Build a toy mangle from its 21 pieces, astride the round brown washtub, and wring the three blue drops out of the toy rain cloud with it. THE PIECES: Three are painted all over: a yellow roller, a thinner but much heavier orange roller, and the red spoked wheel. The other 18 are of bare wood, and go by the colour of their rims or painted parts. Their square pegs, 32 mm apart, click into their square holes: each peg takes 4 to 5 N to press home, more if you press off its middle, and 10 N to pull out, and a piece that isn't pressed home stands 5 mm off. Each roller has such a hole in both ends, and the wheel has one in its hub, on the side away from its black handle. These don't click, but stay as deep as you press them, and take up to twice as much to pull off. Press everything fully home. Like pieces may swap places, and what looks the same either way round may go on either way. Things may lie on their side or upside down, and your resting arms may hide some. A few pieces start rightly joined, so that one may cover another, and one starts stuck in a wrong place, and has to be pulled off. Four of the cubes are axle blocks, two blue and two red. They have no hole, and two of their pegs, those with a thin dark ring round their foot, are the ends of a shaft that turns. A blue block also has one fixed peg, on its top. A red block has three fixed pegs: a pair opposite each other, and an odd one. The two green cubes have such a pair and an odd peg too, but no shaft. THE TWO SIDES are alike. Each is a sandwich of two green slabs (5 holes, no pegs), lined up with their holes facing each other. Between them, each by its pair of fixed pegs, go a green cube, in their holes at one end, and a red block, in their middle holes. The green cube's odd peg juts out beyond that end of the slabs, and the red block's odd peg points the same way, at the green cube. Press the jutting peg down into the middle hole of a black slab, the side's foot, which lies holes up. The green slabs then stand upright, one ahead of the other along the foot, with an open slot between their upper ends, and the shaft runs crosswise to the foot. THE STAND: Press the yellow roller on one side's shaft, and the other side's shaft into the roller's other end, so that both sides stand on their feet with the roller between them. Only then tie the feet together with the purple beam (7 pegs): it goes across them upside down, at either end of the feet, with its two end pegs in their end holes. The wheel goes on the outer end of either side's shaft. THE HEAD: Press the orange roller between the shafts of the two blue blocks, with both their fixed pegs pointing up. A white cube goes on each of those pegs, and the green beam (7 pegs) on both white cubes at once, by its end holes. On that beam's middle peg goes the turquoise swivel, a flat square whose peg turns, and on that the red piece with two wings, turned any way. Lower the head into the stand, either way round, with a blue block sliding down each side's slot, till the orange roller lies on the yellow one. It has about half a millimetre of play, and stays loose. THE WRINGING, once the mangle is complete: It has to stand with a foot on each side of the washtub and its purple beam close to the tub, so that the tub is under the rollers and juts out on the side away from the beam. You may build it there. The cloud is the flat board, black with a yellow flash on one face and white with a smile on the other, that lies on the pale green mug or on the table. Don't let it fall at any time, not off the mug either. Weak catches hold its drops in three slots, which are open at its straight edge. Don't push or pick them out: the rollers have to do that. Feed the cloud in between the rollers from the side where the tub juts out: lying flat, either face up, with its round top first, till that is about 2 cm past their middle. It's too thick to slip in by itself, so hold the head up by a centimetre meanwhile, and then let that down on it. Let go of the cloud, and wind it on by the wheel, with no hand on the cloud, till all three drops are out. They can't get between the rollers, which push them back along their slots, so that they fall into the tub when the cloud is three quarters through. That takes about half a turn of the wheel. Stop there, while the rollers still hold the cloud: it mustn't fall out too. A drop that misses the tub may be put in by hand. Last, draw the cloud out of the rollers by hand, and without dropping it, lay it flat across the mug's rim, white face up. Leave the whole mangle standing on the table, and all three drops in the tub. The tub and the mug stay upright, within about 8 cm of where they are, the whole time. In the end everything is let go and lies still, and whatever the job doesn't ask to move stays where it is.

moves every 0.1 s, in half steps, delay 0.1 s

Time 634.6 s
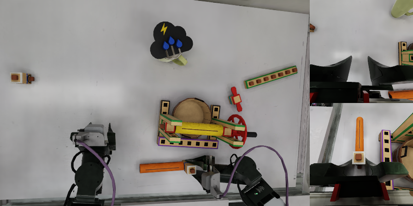C600 R557669183410543497497500600031 L483657227504554584600495499052

L481472526514482501500
L488472521516488500500
L489474517514490501500
L489474517514490501500
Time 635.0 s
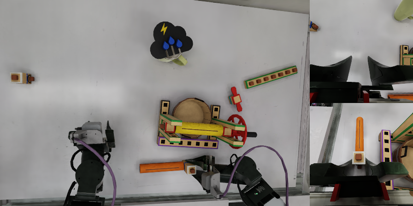C600 R557669183410543497497500600031 L482657228500554584600496502052

L489474517514490501500
L489474517514490501500
L489474517514490501500
L490476515513490500500
L493480512511492499500
L494486508508496499500
